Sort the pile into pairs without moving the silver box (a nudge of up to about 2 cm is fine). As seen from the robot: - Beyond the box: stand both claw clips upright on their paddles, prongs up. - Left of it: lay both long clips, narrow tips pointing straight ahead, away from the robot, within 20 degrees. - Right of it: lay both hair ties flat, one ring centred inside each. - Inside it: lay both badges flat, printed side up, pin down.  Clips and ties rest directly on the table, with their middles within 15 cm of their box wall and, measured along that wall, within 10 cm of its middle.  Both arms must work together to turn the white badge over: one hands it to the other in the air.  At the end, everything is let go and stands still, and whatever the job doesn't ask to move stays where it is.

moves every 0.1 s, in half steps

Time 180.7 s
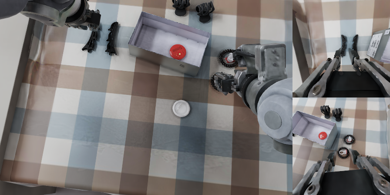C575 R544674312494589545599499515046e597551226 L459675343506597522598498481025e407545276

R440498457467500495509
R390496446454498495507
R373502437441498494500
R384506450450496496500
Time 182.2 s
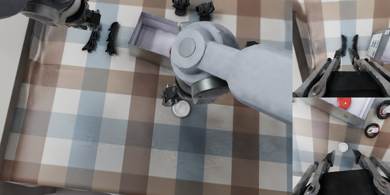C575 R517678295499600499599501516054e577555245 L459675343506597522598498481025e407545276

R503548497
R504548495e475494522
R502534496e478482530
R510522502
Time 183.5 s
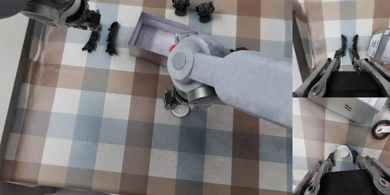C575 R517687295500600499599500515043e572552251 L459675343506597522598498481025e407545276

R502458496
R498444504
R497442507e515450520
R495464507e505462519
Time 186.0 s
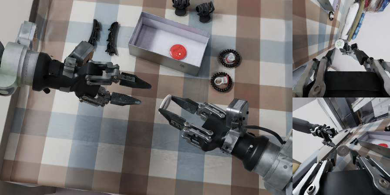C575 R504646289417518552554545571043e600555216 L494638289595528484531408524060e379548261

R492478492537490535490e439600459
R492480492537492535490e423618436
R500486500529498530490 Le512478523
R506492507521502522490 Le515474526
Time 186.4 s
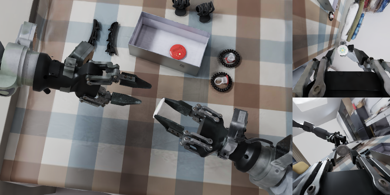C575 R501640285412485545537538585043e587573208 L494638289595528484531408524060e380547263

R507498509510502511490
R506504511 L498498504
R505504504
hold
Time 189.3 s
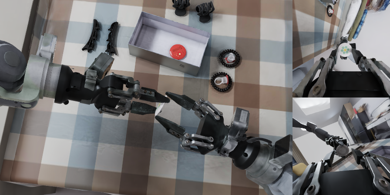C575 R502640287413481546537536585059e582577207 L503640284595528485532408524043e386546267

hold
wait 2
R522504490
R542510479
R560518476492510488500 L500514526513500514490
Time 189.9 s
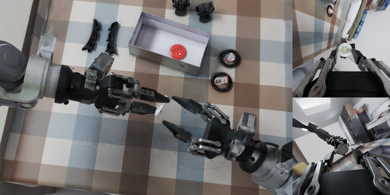C575 R507642285413483547539537585060e585576204 L502641285594531485534409523043e386545268

R567520481483518478500e575454428 L501526553524500530490
R556506487476528466529e605414419 L507528586538500543490
R544498504470538459529 L509538600547500553490
R534490502464542452522e598380440 L511540601548500555490
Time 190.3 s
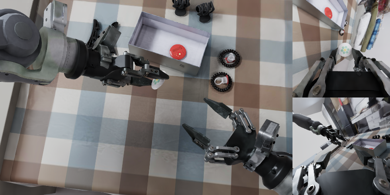C575 R518646285422508563561537570082e599564194 L502650300581559497559419503043e389538273

R533494495459544448507e579386447 L511544596547500553490e555488530
R533492495459546443500e558406462 L508550597546500555490e571506526
R532484501461546444500e537434481 L509554602546498555490
R527482503464544447500e514472497 L511560605548498555490
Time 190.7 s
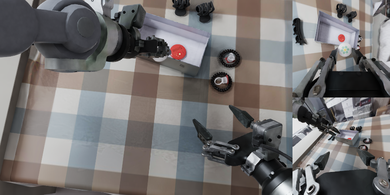C575 R528651285456552573590524537088e610548187 L504661320551583522586453480043e404537279

R520480504465540450500 L504570608549498558490
R506478511476530466500 L499580593543498551490e629576479
R497480516484520476500 L496584581536498544490e618600453
R498492510492510488500 L487576546518496523490
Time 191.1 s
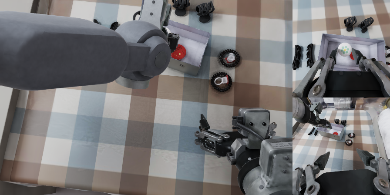C575 R534650285494575565599499511088e607553190 L506678339519584550596496472043e432551275

R489490510 L491554522506496507490
R496494505 L483532514
R498496504 L493520501
R498496504 L498508499500500500514
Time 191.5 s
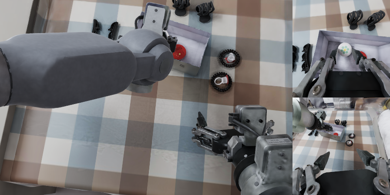C575 R533649286494575565599499510088e607554191 L504684342516584552596498473044e435560270

R499498502 L500502500500500500510
R497498501 L500500500500500500507
hold
hold
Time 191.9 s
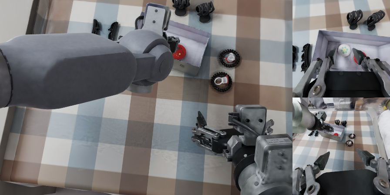C575 R533649286494575566599499510088e607554191 L505684342516584552596498473052e434559270

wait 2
L499470502
L499440502
L506406502e440466524
L512394497e435470520
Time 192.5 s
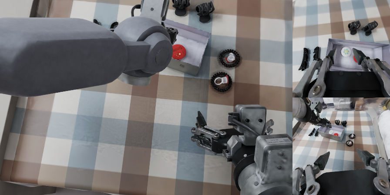C575 R533649286494575566599499510088e607554191 L502674342514584553596501473052e428555273

L499402482500502496537
L483410473502504494537
L443440451506504496528
L420462433508506497510e377490478
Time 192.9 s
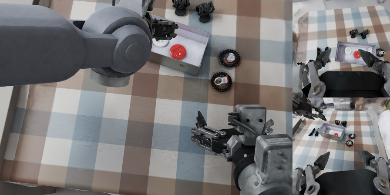C575 R533649286494575566599499510088e607554191 L493656337517581556596499472087e408548275

L405478418505508498500e369496461
L406478416504508495500
L407474419507508494500
L403476417509506495500
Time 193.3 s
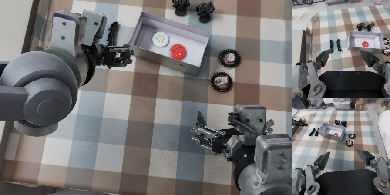C575 R533649286494575566599499510088e607554191 L472652323520577560595500468088e383545266

L415480424506506496500
L427484432503506497500e415482440
L465490461e452494460
L493498482
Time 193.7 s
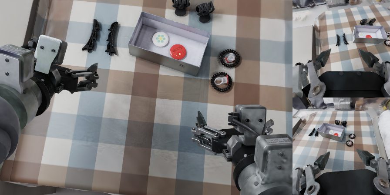C575 R533649286494575566599499510088e607554191 L459650313523576561594500466088e369541257

L510496498
L504498500
hold
hold
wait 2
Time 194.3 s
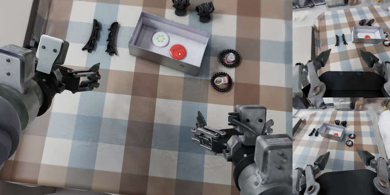C575 R533649286494575566599499510088e607554191 L460649313523575561594499465088e369541257

hold
hold
hold
hold
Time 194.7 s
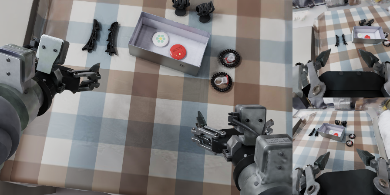C575 R533649286494575566599499510088e607554191 L460649313523575561594499465088e369541257

hold
hold
hold
hold
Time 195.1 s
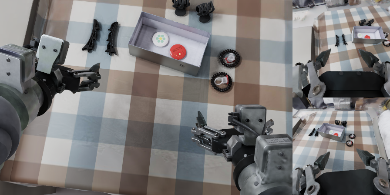C575 R533649286494575566599499510088e607554191 L460649313523575561594499465088e369541257

hold
hold
hold
hold
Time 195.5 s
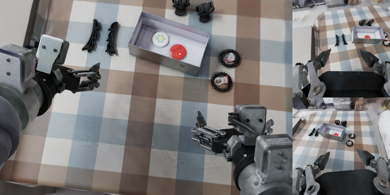C575 R533649286494575566599499510088e607554191 L460649313523575561594499465088e369541257

done
